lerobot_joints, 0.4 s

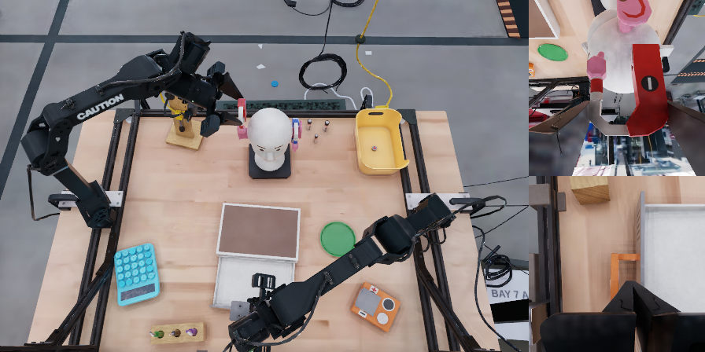R joints 32 142 126 -56 13 35, -261 30 71, 3 38 -92, 100 -8 0, 0. L joints 37 94 90 -43 26 -151, 197 60 288, 0 -75 -66, 100 -3 4, 64. Camera -308 -17 1031, 40 2 -91, 1 -100 -1
{"right_j1.pos": 31.7, "right_j2.pos": 141.7, "right_j3.pos": 126.1, "right_j4.pos": -56.1, "right_j5.pos": 12.6, "right_j6.pos": 34.5, "right_grip.pos": 0, "left_j1.pos": 36.7, "left_j2.pos": 93.8, "left_j3.pos": 90.0, "left_j4.pos": -43.4, "left_j5.pos": 26.1, "left_j6.pos": -151.5, "left_grip.pos": 81}

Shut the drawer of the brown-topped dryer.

{"right_j1.pos": 31.7, "right_j2.pos": 141.7, "right_j3.pos": 126.1, "right_j4.pos": -56.1, "right_j5.pos": 12.6, "right_j6.pos": 34.5, "right_grip.pos": 0, "left_j1.pos": 38.1, "left_j2.pos": 94.3, "left_j3.pos": 88.7, "left_j4.pos": -41.2, "left_j5.pos": 27.2, "left_j6.pos": -153.3, "left_grip.pos": 30}
